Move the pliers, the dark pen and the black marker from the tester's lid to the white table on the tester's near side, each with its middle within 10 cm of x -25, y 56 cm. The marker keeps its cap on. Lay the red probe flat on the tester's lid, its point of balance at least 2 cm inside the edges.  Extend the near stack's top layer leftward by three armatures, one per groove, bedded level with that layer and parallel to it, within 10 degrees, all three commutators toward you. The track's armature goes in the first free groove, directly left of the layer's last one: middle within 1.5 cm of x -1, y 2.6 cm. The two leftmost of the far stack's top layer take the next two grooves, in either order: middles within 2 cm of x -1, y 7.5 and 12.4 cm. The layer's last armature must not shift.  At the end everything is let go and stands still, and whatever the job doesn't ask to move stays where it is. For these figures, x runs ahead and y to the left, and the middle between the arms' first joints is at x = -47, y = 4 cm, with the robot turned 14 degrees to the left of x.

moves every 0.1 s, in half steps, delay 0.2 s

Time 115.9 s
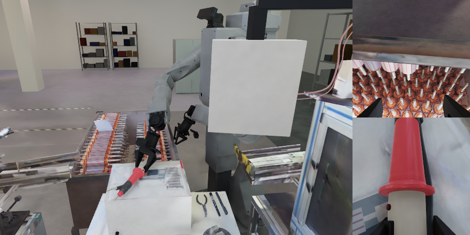C520 R462636461470574439406490533039e482580601 L497657572449586502513510401054e577598476

hold
R500500500502498500531
R500500500502500500531
R500498500500500500529
R498502502500500500509
R497504505
R496504503
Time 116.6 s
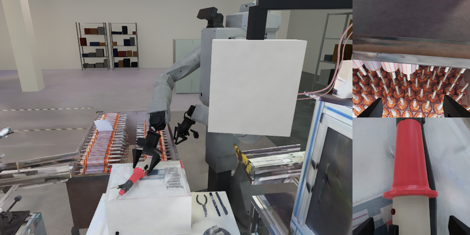C520 R463636460471574439406490533068e482580600 L497657572449586502513510401054e577598476

hold
R504488512
R508476523
R516454538
R514444550
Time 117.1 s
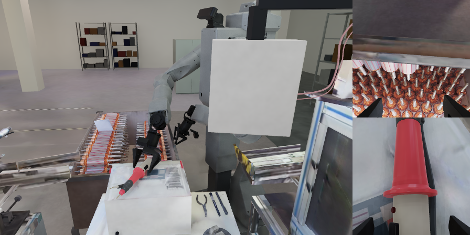C520 R464633461471574439406490532068e481580603 L497657572449586502513510401054e577598476

R518428558
R520416561e453474557
R524408557e450462551
R519400554
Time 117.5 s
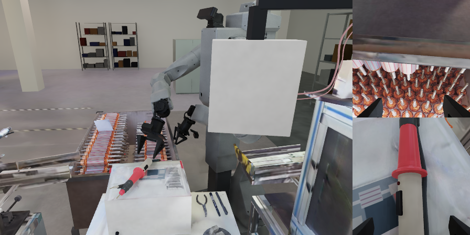C520 R469620471471574439406491534068e475579611 L497657572449586502513510401054e577598476

R501430530
R500476512
R497510505
R503512504
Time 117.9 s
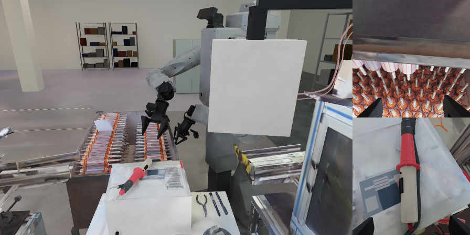C520 R470605478470573438406489533068e469575618 L497657572449586502513510401054e577598476

R500506502
hold
hold
hold
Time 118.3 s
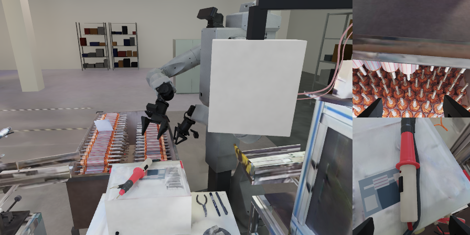C520 R471606478470573439406489533068e469575618 L497657572449586502513510401054e577598476

hold
hold
hold
hold
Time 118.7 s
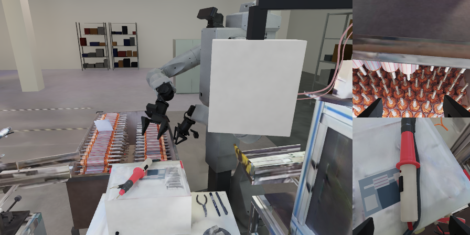C520 R471606478470573439406490533068e469575618 L497657572449586502513510401054e577598476

hold
hold
hold
hold
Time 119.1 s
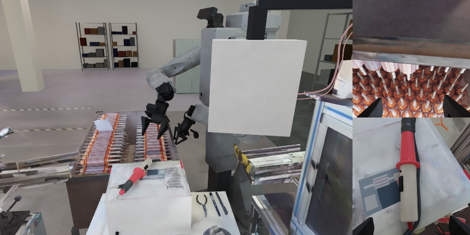C520 R471606478470573439406490533068e469575618 L497657572449586502513510401054e577598476

hold
hold
hold
hold
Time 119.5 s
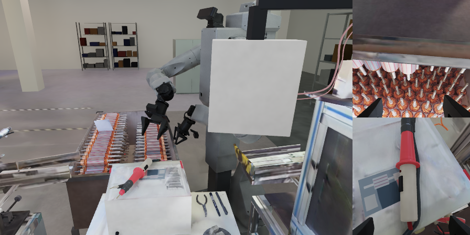C520 R471606478470573439406490533068e469575618 L497657572449586502513510401054e577598476

done
